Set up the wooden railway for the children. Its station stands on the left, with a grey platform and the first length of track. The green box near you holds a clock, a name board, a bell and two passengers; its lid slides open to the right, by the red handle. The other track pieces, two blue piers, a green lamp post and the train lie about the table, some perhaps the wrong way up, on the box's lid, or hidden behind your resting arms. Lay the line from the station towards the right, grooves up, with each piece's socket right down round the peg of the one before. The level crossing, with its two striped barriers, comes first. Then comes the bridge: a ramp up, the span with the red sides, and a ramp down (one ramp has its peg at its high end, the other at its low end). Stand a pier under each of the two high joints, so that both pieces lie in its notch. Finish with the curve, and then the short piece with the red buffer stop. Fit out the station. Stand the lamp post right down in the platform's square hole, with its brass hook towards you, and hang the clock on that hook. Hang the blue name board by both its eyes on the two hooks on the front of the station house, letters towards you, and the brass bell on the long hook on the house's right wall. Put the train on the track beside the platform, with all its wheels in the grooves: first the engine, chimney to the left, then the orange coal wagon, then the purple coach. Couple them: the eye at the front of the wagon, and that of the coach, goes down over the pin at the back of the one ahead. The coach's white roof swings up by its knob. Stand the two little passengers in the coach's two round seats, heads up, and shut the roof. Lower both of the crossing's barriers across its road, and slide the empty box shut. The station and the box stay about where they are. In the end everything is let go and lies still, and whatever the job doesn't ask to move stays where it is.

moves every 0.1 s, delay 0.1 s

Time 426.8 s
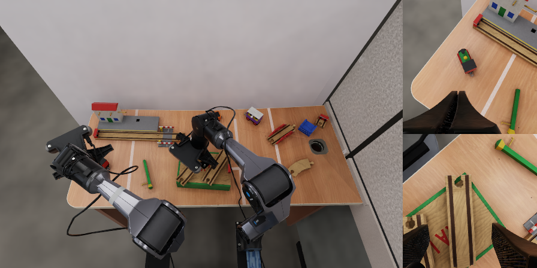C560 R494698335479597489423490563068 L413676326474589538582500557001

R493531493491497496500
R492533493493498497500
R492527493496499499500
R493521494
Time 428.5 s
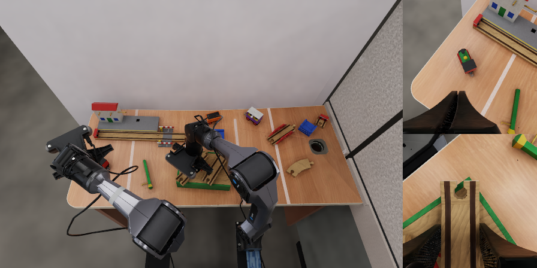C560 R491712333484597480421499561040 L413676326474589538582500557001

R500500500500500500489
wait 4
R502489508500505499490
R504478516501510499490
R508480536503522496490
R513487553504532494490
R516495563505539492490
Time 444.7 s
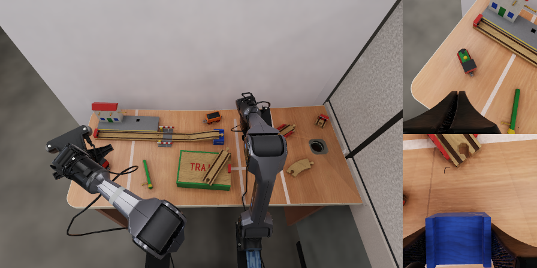C560 R553720375524597501497502400056 L413676326474589538582500557001

R499502501
hold
hold
hold
hold
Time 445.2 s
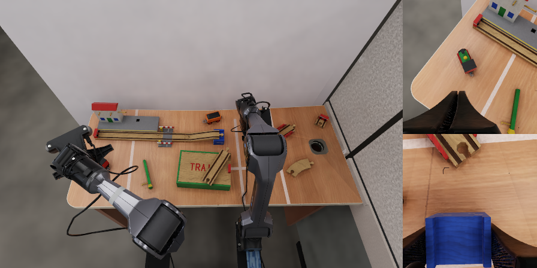C560 R553720375525597500497501400056 L413676326474589538582500557001

hold
hold
hold
hold
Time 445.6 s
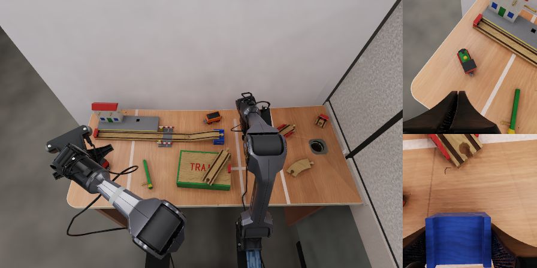C560 R553720375525597501497501400056 L413676326474589538582500557001

hold
R501503499
R501506499
R500509499500499500490
R500510499
R500512499
R500511499
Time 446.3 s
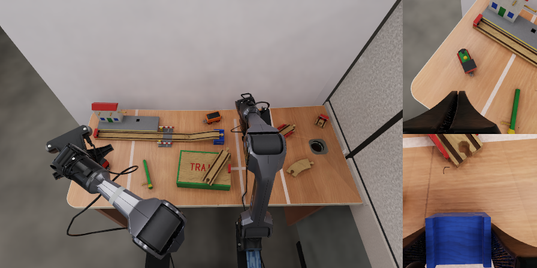C560 R553722375525597500497501400056 L413676326474589538582500557001

R500508499
R500505499
R500503499
R500503499
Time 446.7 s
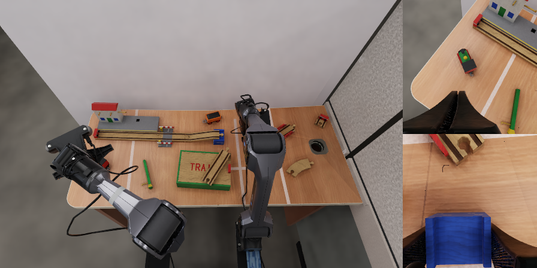C560 R553724375525597500498501400056 L413676326474589538582500557001

R500502499
hold
hold
hold
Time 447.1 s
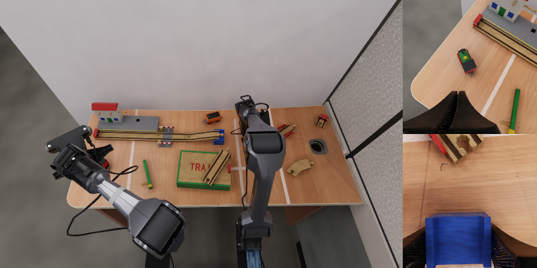C560 R553724375525597500498501400056 L413676326474589538582500557001

R500500500501500500514
R500500500501500500513
R500500500500500500509
hold
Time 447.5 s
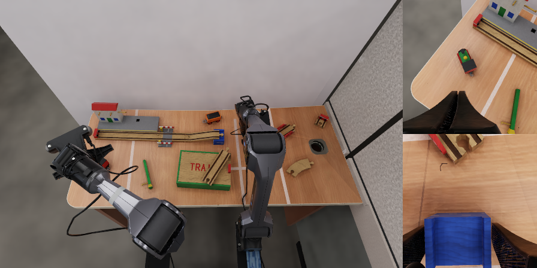C560 R553725375525597501498501400067 L413676326474589538582500557001

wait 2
R496485500
R493472500
R490460500
R488453500
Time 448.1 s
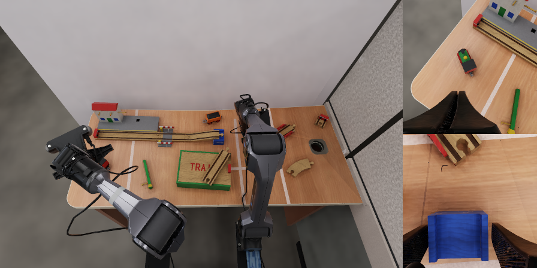C560 R553721375526597500498501400067 L413676326474589538582500557001

R491467499
R494482499
R496493499
R497497499
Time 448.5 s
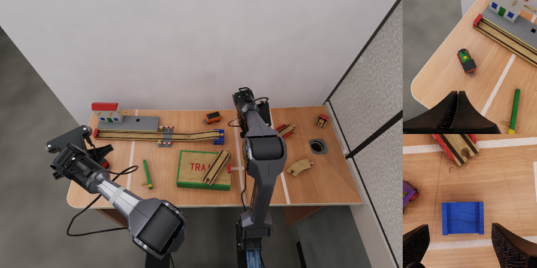C560 R550711375526597501497501400067 L413676326474589538582500557001

R498497500
R498497500
R498497500
R499498500
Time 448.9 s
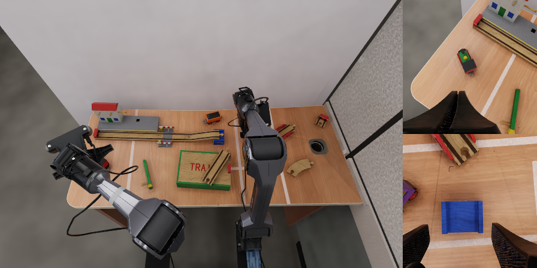C560 R550711375525597500497501400067 L413676326474589538582500557001

hold
hold
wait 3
R504500500498488500508
R508500501496477499508
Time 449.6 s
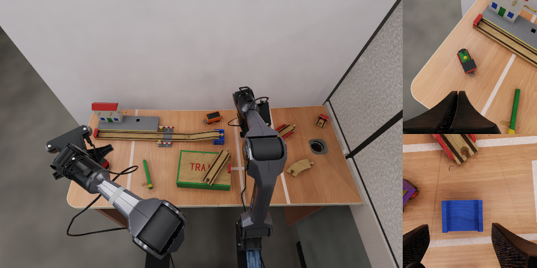C560 R550711375525597501499501400069 L413676326474589538582500557001

R512500502494465497500
R516501503494459496500
R518502502493456495500
R519503503492455494500
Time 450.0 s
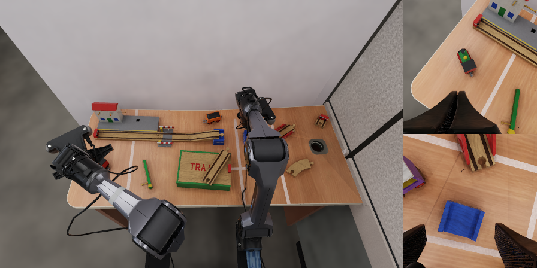C560 R552710375525597503535494407075 L413676326474589538582500557001

R520502503492455493500
R520502503491455493500
R520502503491455493500
R519502503491454492500
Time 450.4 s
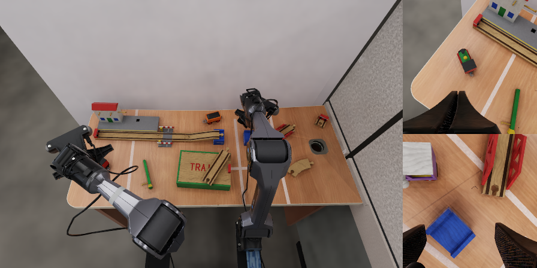C560 R558710375528596507575483436075 L413676326474589538582500557001

R519502503491455491500
R519502503491455491500
R519502504490455491500
R519501504490455490500
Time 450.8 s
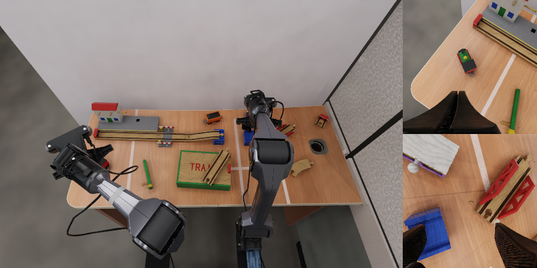C560 R563710376530595511594472482075 L413676326474589538582500557001

R519501504490456490500
R519501503490456489500
R519501503489456489500
R518502503489456489500
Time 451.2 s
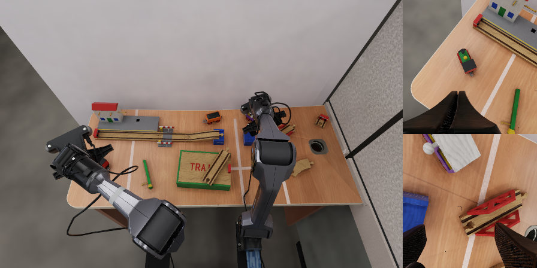C560 R568710377532594515588465533075 L413676326474589538582500557001

R518502504489456488500
R518501504488456488500
R518501504488457487500
R518501503488457487500
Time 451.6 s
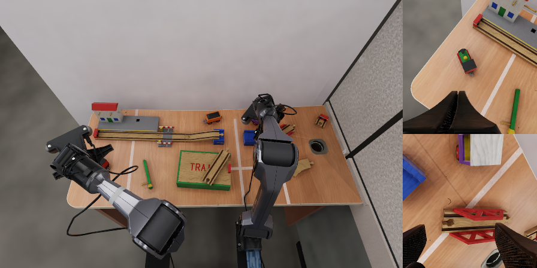C560 R574710378534592518557464574075 L413676326474589538582500557001

R518501503488457486500
R518501503487457486500
R518501503487457486500
R518502503486458485500
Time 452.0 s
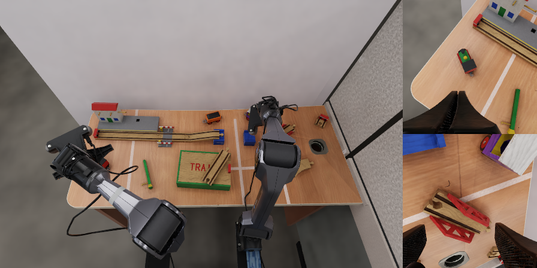C560 R579709378537590522511472595075 L413676326474589538582500557001

R517502503486458485500
R517501503486458485500
R518507505488463486500
R518512506489468488500
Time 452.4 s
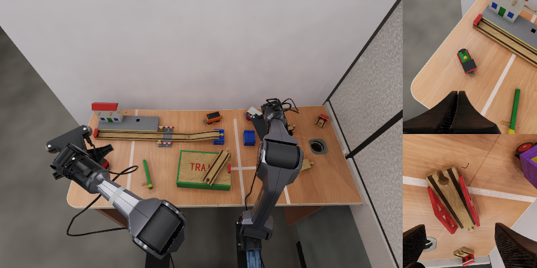C560 R584709379539588526463490592075 L413676326474589538582500557001

R513511505494480492500
R507511502496490496500
R502510500498496499500
R501510499
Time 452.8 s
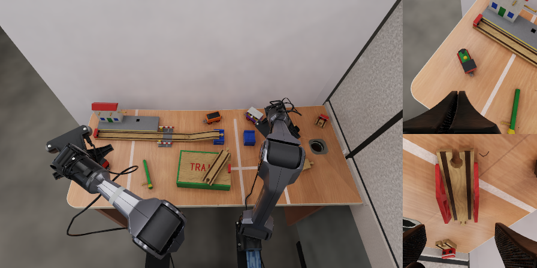C560 R588710381541587529444499583075 L413676326474589538582500557001

R501510499
R501510499
R501508499
R501504499
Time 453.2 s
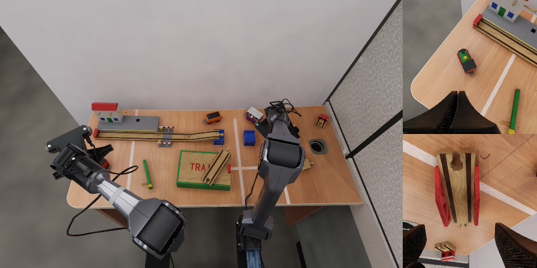C560 R588711381540587529443499582075 L413676326474589538582500557001

hold
hold
hold
R505510503
R510521506
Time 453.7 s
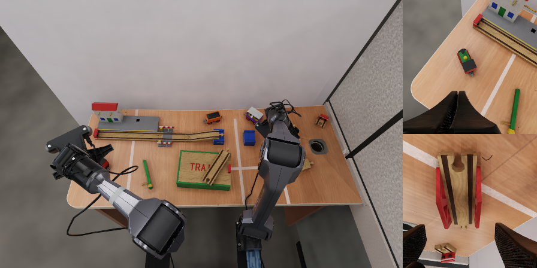C560 R588712381540587529443499582075 L413676326474589538582500557001

R514529509
R515530511
R512523511
R510515511
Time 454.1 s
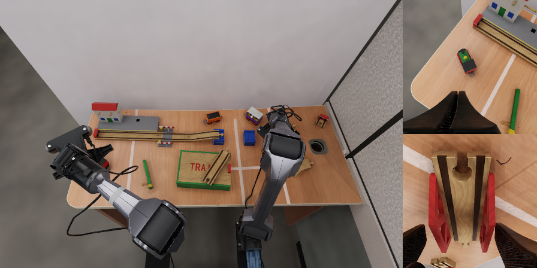C560 R592723382540588527442502581075 L413676326474589538582500557001

R506504509
R504499507
R502498504
R501498504
